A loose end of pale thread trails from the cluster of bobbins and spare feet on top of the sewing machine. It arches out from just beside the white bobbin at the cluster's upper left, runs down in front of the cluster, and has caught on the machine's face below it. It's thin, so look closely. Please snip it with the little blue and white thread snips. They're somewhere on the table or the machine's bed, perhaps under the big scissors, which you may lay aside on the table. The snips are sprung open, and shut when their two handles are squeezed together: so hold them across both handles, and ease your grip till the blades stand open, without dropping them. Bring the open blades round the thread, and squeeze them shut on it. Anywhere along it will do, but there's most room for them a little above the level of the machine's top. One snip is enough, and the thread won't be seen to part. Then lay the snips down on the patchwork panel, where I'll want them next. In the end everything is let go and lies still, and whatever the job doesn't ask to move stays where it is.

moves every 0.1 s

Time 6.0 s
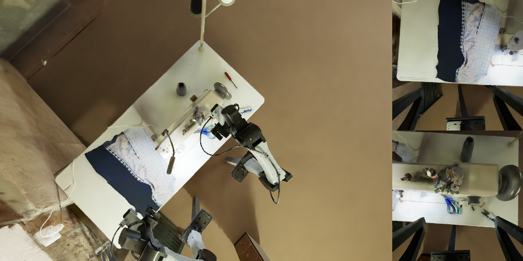C585 R524751287463587532564499577098 L437754181467589531565498576099

R509511504500495500460
R518523509499491499460
R524531511499486499467
R513519505501486500487
R510516504503482502493
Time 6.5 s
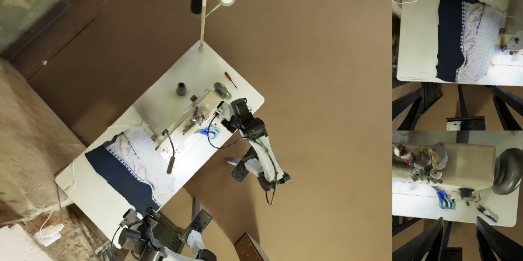C585 R533762292465590527560499580047 L437754181467589531565498576099

R511518504503481503500
R520526507502481502500
R512518504502483502500
R510518504502482502500
R511522506502481502500
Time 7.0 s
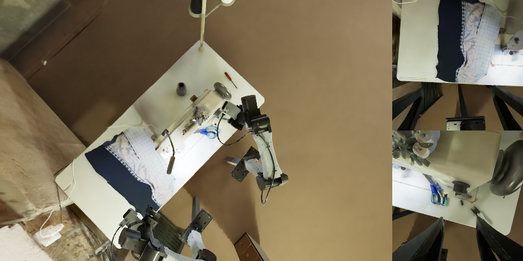C585 R541770295461589523547498588046 L437754181467589531565498576099

R517532507500481502500
R511525504500484501500
R509523504500483502500
R511523506501482502500
R517531507500482502500
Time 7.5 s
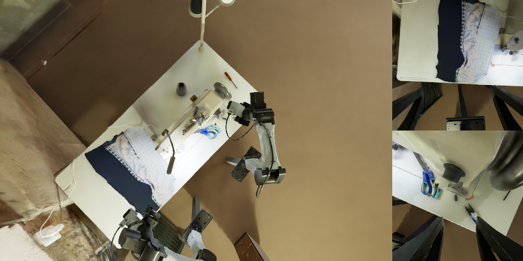C585 R550781300460590517532497595046 L437754181467589531565498576099

R512525503499485502500
R511524503499484502500
R512524505500483502500
R517531507498482502500
R512525503498486502500
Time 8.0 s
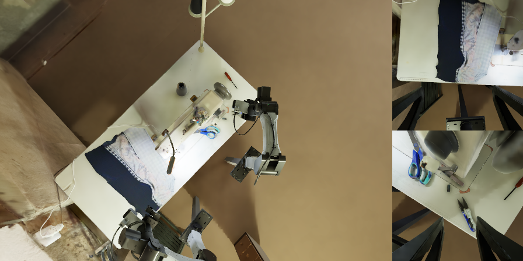C585 R558793305460591510517497598046 L437754181467589531565498576099

R511525502498484502500
R513525503499483502500
R517531506497482501500
R513523504497486501500
R512519506499486500500
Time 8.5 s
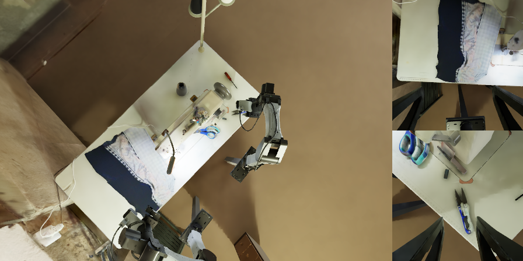C585 R565805308459591501501500600046 L437754181467589531565498576099

R512515507500486500500
R513517507499486500500
R513518504498488499500
R510514501498490499500
R507508499498492500500
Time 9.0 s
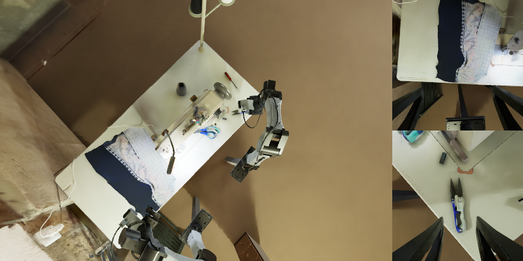C585 R570812312461592497487498599046 L437754181467589531565498576099

R505507498497493500500
R503507497497495501500
R502507496496496501500
R501507496496496501500
R501508495496496501500
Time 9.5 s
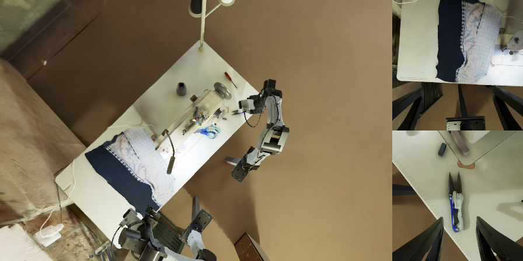C585 R571815314462593496482497598046 L437754181467589531565498576099

R501507496496497501500
R501504495496498501500
R500502494496498501500
R500500494496499501500
R499500493496499501500
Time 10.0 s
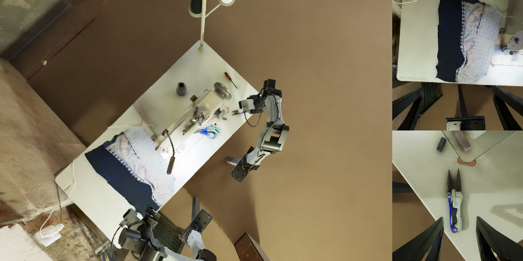C585 R572817314463593495480497598046 L437754181467589531565498576099

R499500493495499501500
R499499492495499502500
R498499492495500502500
R498499492496500501500
R498499494497500501500
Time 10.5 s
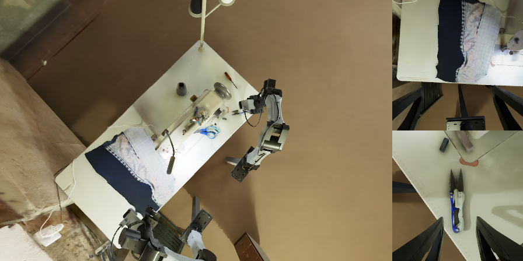C585 R572817313463592493480499598046 L437754181467589531565498576099

R498499496
R499499498
hold
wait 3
R499510501
R498518501
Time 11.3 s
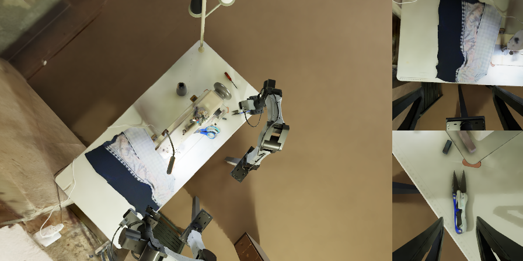C585 R572817312462592491480501598046 L437754181467589531565498576099

R498524501
R498525499500499500500
R498518500
R498515501
R497513501
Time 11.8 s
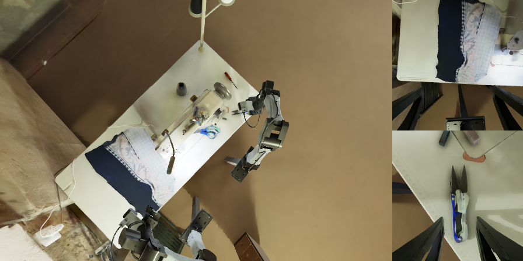C585 R572823313462592491479501598046 L437754181467589531565498576099

R496515499
R496515498
R496515498
R496514498
R496512499
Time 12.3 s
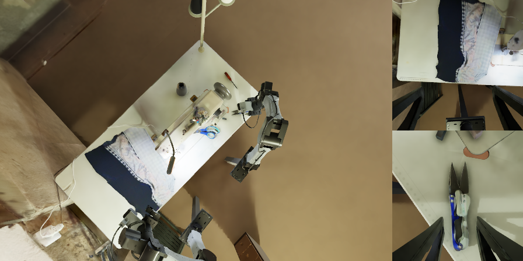C585 R571827313462592491479501598046 L437754181467589531565498576099

R496510498
R496507499
R497506498
R497506497
R497506497
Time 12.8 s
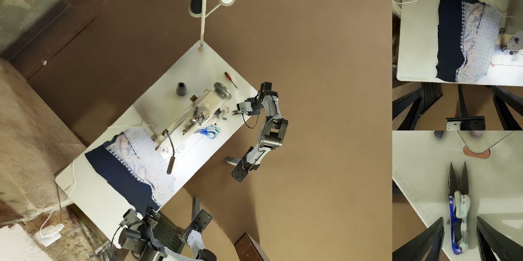C585 R571828312462592491479500598046 L437754181467589531565498576099

R497505498
R498502500
hold
hold
hold
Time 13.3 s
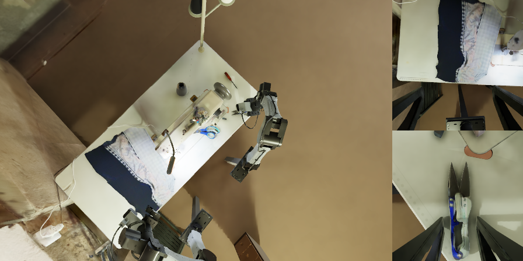C585 R570829312463592491478500598046 L437754181467589531565498576099

hold
R500500499500501501477
R500500499500500501477
R500500499500500501489
hold
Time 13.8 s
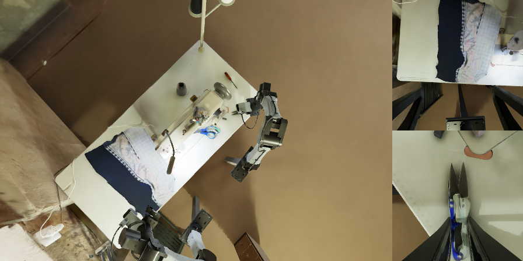C585 R570829312462592491479500598024 L437754181467589531565498576099

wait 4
R500499500
hold
R502492501
R503484501
R507468502
R511452505
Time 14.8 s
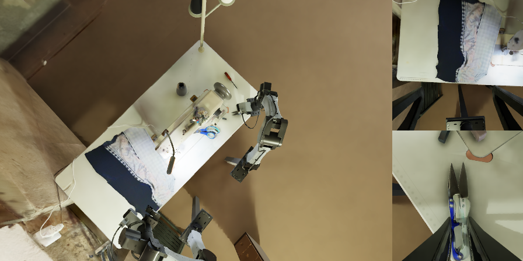C585 R571826312461592489479502598024 L437754181467589531565498576099

R510457505
R506468502
R501481497
R500488497
R501489500
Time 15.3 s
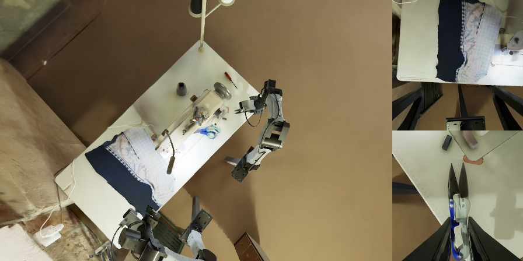C585 R573820312461591489479503598024 L437754181467589531565498576099

R502489502
R502490503503500498500
R501491504503500498500
R501495503
R502499501
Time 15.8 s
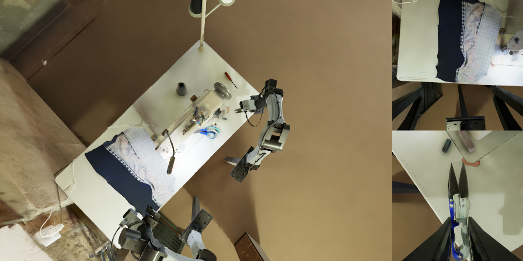C585 R573817313461592492479500598024 L437754181467589531565498576099

R502502500
R502502499
R501502500
hold
hold
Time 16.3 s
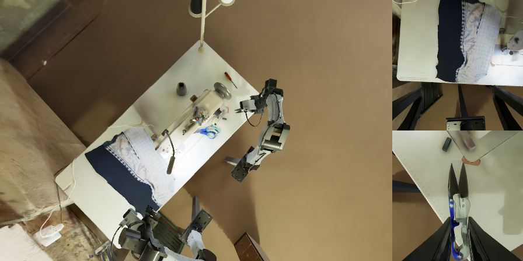C585 R573817313462592492479500598024 L437754181467589531565498576099

hold
R498492497500503501500
R496483494501505503500
R487468484503512505500
R477457473504517508500
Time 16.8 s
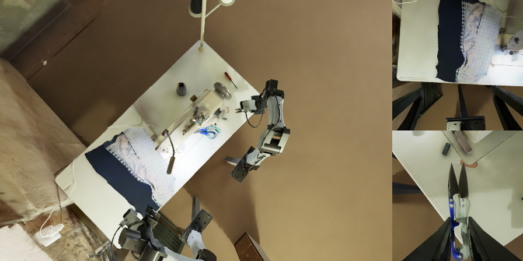C585 R573813312462592495482498598024 L437754181467589531565498576099

R468455462505522510500
R463458460506525511500
R463469463505524510500
R465477470505523508500
R469482478505521507500
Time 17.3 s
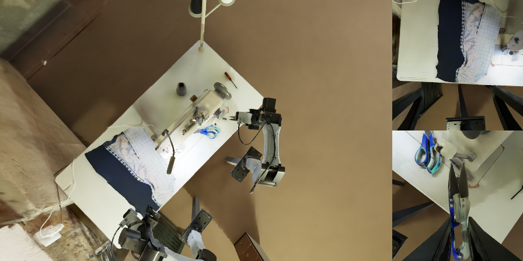C585 R560795294458589517511486598024 L437754181467589531565498576099

R471485479505521505500
R472485479505521504500
R473486478505522503500
R475486478505523501500
R477487479504524501500
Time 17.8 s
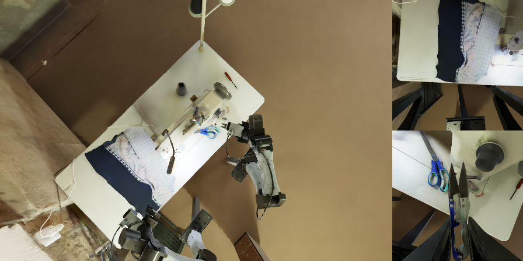C585 R547787280460586532528478594024 L437754181467589531565498576099

R478487481504526500500
R488493493502523500500
R489492494502525500500
R486488495503527499500
R476480488506525499500
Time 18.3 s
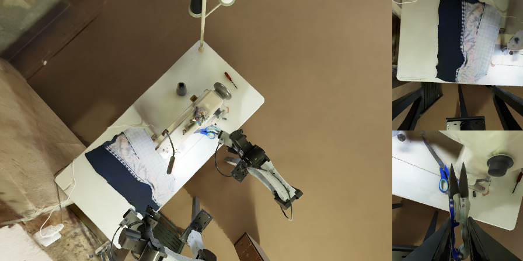C585 R538784269469587538540475588024 L437754181467589531565498576099

R483478498508524502500
R481474502509529502500
R475470499510531502500
R471471500509525503500
R479479509508522505500
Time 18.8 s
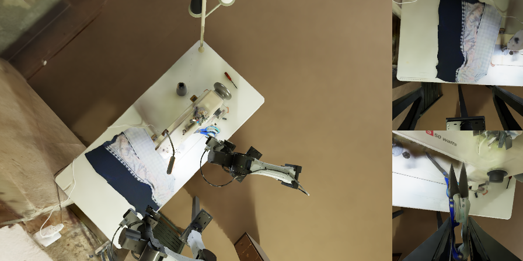C585 R527776263481586547554469578024 L437754181467589531565498576099

R493488515507519505500
R494487511507512505500
R490489511506507505500
R487492511505504504500
R486493512504503504500
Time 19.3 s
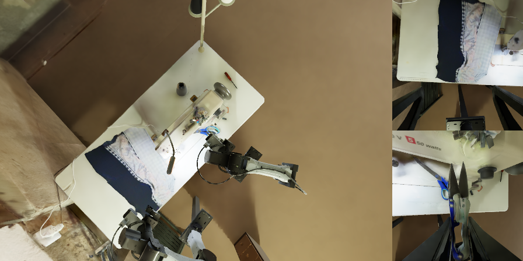C585 R527774265487585552563467570024 L437754181467589531565498576099

R484492513504502504500
R485492512504502505500
R485492509505501505500
R486493508505500505500
R487493508504500505500
R488493508504500505500
